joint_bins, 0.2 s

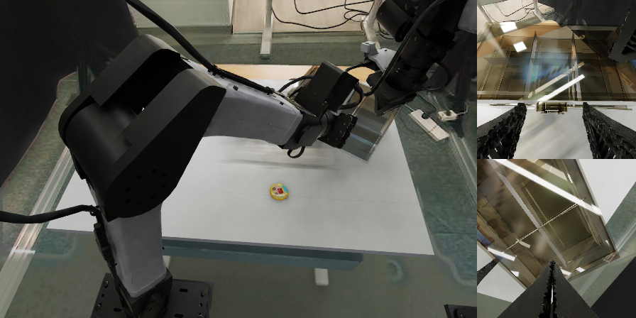R joints 25 121 110 -71 0 0, 395 -121 112, 10 5 -99, 42 -91 0, 3. L joints -44 107 63 3 -10 -9, 378 -17 90, 65 -40 -64, -52 -86 1, 70. Camera -55 123 558, 56 9 -82, 9 -99 -5

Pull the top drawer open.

128 128 128 128 128 128 5 128 128 128 128 128 128 191
